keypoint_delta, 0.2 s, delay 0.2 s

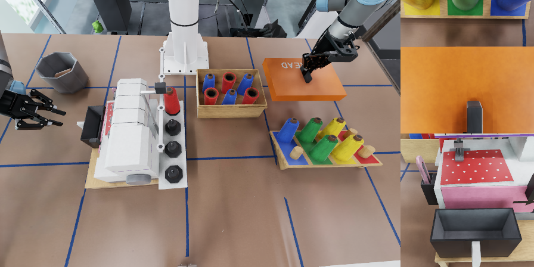R -457 519 286, 64 76 5, 8 0 -100, 40. L 494 524 548, 0 100 -1, -100 0 -4, 17. Camera 705, 4 91 42, 100 -5 0

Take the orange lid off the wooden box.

R500500500499500505500500496 L539608504517501500483501499
